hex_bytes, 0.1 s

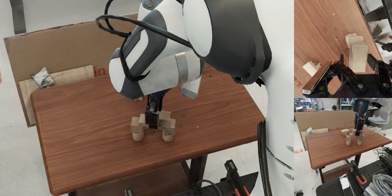R 30 854 702, 0 100 1, -20 1 -98, 60. Camera 944, 1 75 66, 100 -1 0

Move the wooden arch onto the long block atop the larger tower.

80780F78B7EC80480B00B
